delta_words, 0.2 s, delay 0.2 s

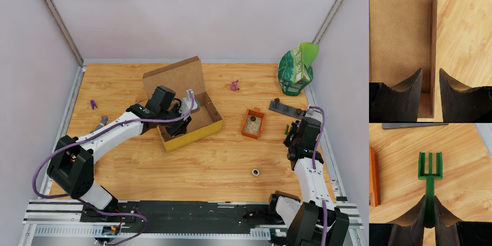R 413 864 432, 32 61 72, 90 4 -43, 13. L -14 823 450, 66 71 26, 41 -5 -91, 23. Camera 956, -1 87 50, 100 1 0

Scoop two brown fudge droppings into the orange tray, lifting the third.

R right 28 down 23 away 16 tipaway 7 ccw 3 tipright 5 close 13 L open 1
